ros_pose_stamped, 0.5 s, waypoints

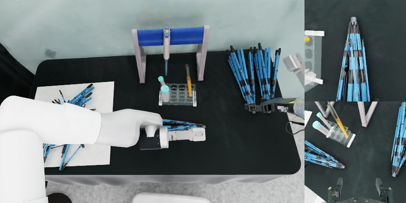R 448 -292 219, 41 49 -77, 41 -85 -32, 70. L 396 37 66, 37 -4 -93, -93 -7 -37, 70. Camera 152 -11 876, 42 10 -90, 3 -100 -9
right_pose: {position: {x: 0.4475, y: -0.2921, z: 0.2185}, orientation: {x: -0.926, y: -0.162, z: -0.262, w: 0.220}}
right_gripper: {position: 0.0698}
left_pose: {position: {x: 0.3961, y: 0.0365, z: 0.0661}, orientation: {x: -0.714, y: 0.674, z: -0.151, w: 0.115}}
left_gripper: {position: 0.0698}

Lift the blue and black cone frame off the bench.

right_pose: {position: {x: 0.4323, y: -0.2766, z: 0.2205}, orientation: {x: -0.912, y: -0.170, z: -0.256, w: 0.270}}
left_pose: {position: {x: 0.4001, y: 0.0359, z: 0.0494}, orientation: {x: -0.715, y: 0.674, z: -0.149, w: 0.114}}
